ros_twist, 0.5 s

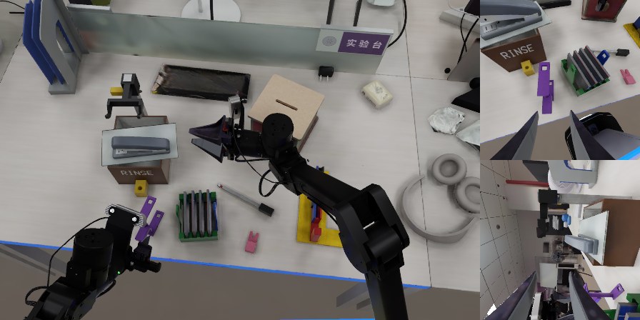R 438 97 189, 17 99 1, 0 1 -100, 43. L 233 217 131, 66 -25 -71, -36 -93 0, 41. Camera 1 0 953, 44 0 -90, -1 -100 -1

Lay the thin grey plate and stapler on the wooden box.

right_twist: {linear: {x: 0.024, y: 0.026, z: -0.060}, angular: {x: 0.01, y: -0.01, z: 0.00}}
right_gripper: {position: 0.044}
left_twist: {linear: {x: -0.005, y: 0.040, z: -0.079}, angular: {x: 0.00, y: -0.01, z: 0.03}}
left_gripper: {position: 0.041}
